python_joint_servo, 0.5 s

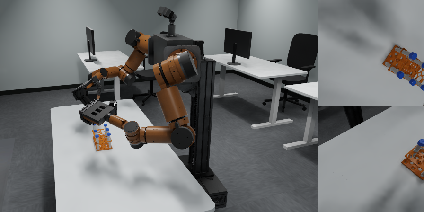R joints 120 -75 64 77 -123 17 1, 530 -132 232, -54 39 -74, -84 -28 46, 42, tips -96 -76 147, -98 -118 152, -75 -136 149, -37 -90 43, -19 -109 35. L joints -68 -77 -93 110 -139 -26 -78, 505 202 235, -21 -53 -82, 96 -26 -8, 42, tips -95 77 146, -99 120 152, -74 135 148, -37 91 42, -19 109 35. Torso joints 583. Base. Head 0 60. Camera 553 1800 886, -22 -91 -34, -97 24 0
right.servo_j([2.096, -1.303, 1.118, 1.339, -2.145, 0.293, 0.018])
right.gripper.move(0.042)
right.move_thumb(-0.096, -0.076, 0.147)
right.move_index(-0.098, -0.118, 0.152)
right.move_middle(-0.075, -0.136, 0.149)
right.move_ring(-0.037, -0.090, 0.043)
right.move_little(-0.019, -0.109, 0.035)
left.servo_j([-1.186, -1.344, -1.626, 1.922, -2.431, -0.461, -1.364])
left.gripper.move(0.042)
left.move_thumb(-0.095, 0.077, 0.146)
left.move_index(-0.099, 0.120, 0.152)
left.move_middle(-0.074, 0.135, 0.148)
left.move_ring(-0.037, 0.091, 0.042)
left.move_little(-0.019, 0.109, 0.035)
torso.move(0.583)
base.move(0.000, 0.000, 0.000)
head.move(0.000, 1.046)

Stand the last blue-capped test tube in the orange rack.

finish()
